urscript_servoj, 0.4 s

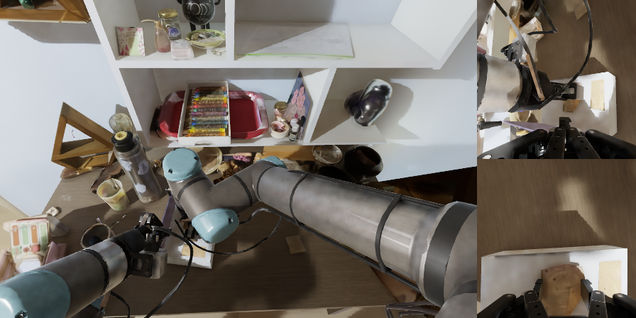R joints 122 -75 112 -126 -90 -48, 374 85 80, 0 0 -100, -99 17 0, 54. L joints 6 -154 152 -112 -55 -156, 306 148 208, 61 -26 -75, -76 8 -64, 0. Camera 77 -8 742, 65 -5 -76, -5 -100 2
servoj([2.1263, -1.3165, 1.9499, -2.2067, -1.5735, -0.8427]) # right
rq_move(97) # right
servoj([0.1127, -2.6850, 2.6468, -1.9485, -0.9623, -2.7199]) # left
rq_move(255) # left

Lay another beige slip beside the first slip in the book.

servoj([2.1263, -1.3142, 1.9499, -2.2075, -1.5735, -0.8425]) # right
rq_move(57) # right
